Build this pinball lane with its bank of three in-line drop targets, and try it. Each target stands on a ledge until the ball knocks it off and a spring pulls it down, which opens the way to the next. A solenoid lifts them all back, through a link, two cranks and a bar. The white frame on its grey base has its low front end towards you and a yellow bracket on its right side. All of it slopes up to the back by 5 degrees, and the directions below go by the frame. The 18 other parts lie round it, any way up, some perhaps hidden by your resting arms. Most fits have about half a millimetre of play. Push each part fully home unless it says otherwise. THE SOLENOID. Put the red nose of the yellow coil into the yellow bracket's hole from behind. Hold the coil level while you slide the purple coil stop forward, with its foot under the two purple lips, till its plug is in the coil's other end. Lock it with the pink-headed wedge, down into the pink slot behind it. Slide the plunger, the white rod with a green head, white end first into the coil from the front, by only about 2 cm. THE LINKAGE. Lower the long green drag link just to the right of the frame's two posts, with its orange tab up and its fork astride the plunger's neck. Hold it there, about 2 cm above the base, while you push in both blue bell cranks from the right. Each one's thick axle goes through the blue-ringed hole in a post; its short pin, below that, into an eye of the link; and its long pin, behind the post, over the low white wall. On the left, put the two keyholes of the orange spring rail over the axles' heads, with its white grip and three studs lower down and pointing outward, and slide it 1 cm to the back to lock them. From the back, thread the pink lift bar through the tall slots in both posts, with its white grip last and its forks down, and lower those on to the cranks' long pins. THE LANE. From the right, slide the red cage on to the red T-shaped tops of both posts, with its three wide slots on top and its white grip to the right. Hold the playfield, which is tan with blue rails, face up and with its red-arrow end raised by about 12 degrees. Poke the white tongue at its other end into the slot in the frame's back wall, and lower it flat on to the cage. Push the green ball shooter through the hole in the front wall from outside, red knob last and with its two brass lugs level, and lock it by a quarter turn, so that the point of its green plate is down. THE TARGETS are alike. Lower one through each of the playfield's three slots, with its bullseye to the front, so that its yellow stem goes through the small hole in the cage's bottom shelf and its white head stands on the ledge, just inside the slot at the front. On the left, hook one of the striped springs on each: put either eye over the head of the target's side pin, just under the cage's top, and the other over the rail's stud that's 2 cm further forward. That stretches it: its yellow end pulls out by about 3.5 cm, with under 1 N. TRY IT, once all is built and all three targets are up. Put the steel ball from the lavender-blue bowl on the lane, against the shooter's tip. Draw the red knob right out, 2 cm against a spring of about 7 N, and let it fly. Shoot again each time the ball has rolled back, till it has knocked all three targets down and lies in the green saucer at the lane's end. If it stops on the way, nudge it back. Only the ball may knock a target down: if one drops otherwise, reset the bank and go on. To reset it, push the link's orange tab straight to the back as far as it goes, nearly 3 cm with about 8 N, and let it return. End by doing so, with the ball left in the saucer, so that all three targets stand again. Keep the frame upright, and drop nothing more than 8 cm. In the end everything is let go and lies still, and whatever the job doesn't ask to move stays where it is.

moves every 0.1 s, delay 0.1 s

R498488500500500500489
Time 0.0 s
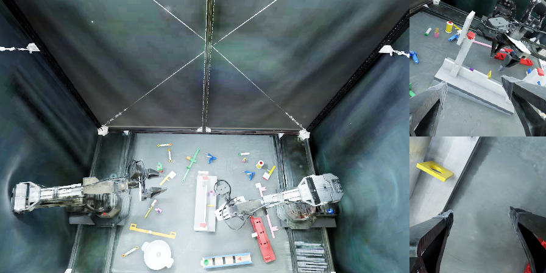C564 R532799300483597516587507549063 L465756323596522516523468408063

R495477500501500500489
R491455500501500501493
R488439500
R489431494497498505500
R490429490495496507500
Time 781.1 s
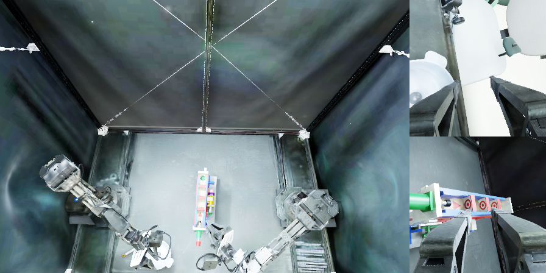C564 R508746280438538569513419557022 L459779241552565445487442420035

L473511485511504519500
L477511493513500517500
L480510498515496516500
L484507504516493513500
L487506508517491510500
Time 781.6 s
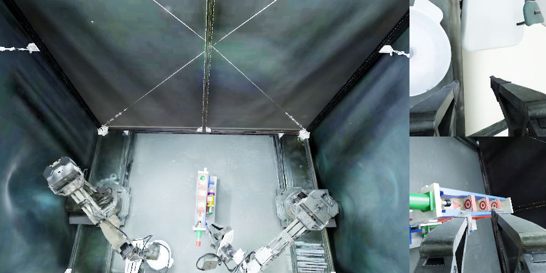C564 R508746280438538569513419557022 L447783237532585457502454411035

L491505512517489507500
L494503514517487506500
L494503516517486504500
L494503517516484503500
L486508519515484504500
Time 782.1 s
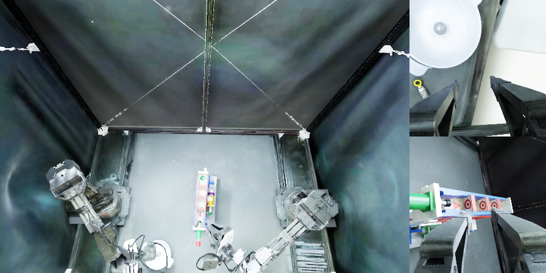C564 R508746280438538569513419557022 L442784243528595485525477406035

L480514521513484506500
L473520518508489509500
L470525516504493512500
L470526515502495512500
L480518510502497508500
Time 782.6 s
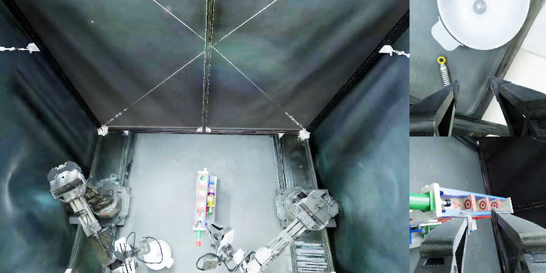C564 R508746280438538569513419557022 L432790249518598500542492410035

L483514509501497507500
L483513509501497507500
L482514509501497507500
L484512508501498506500
L488509507501499504500
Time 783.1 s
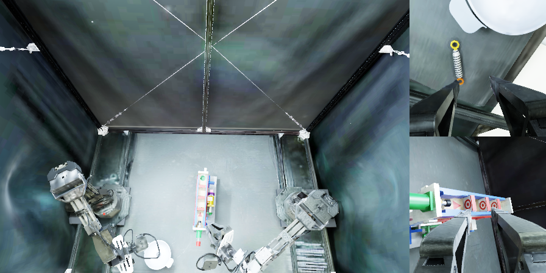C564 R508746280438538569513419557022 L424795251508600500547496412035

L490507506501499504500
L490507507501499504500
L490507507501498504500
L490507508501498504500
L491507507501498504500
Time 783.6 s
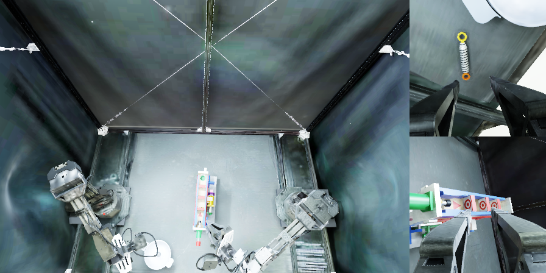C564 R508746280438538569513419557022 L421797252504600499548497412035

L493506506501498503500
L496505506
L497504505
L498503505
L498503506
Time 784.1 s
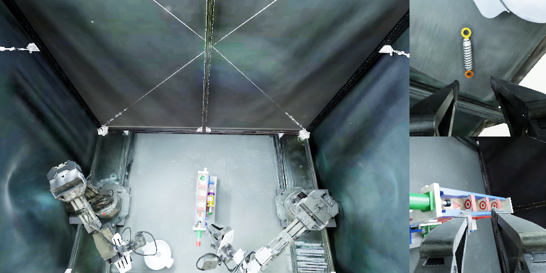C564 R508746280438538569513419557022 L420798253502600498548498413035

L498503506
L498503506
L498503505
L498503505
L498503505
L498503505
L498503505
L498503504
L499502503
L499501502
L500501502
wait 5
L500510502
L500518502499500501500
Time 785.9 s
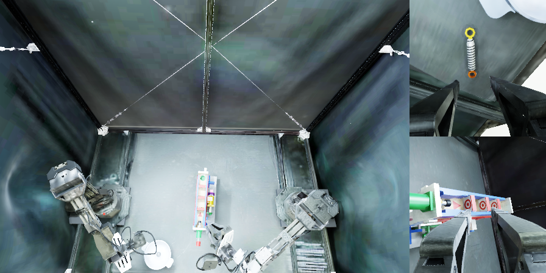C564 R508746280438538569513419557022 L419799254501600499549499413035

L501516502
L502515501
L501515501
L500513501
L500511500
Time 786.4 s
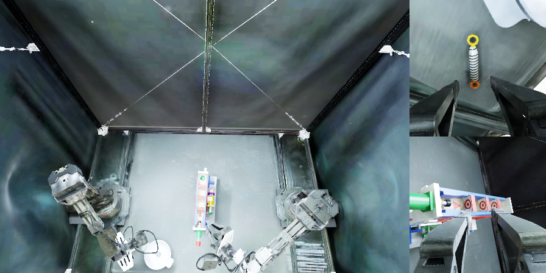C564 R508746280438538569513419557022 L419805254500600499549498413035

L500510500500500501500
L500510501
L500508500
L500509500
L499509500
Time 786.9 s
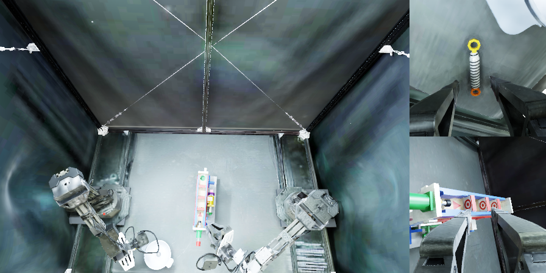C564 R508746280438538569513419557022 L420809254500600498549499413035

L499508500
L499505500
L499503501
L499502501
L499502501
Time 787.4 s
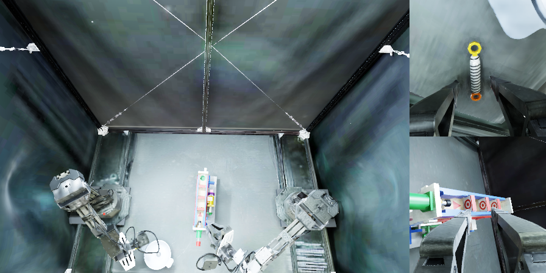C564 R508746280438538569513419557022 L419811254500600498549499413035

L499502501
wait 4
L500500500500501500465
L500500500500501500465
L500500500500500500479
L500500500500500500491
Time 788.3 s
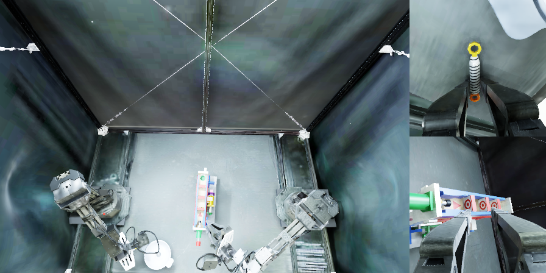C564 R508746280438538569513419557022 L419811255500600499548499412010

L500500500500500500491
L500500500500500500491
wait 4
L500493499
L500486499
L501474499499500499491
L504465496497500497491
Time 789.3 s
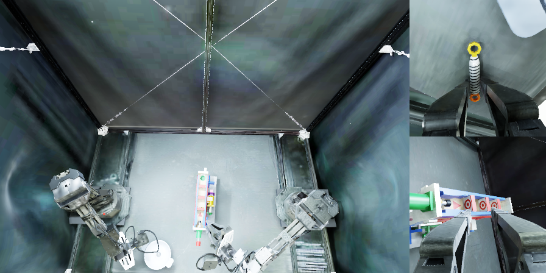C564 R508746280438538569513419557022 L419810256498600500548501412010

L508461496491502492491
L511461497487504488491
L514464499484505485491
L515468503484505485491
L523474503484505484491
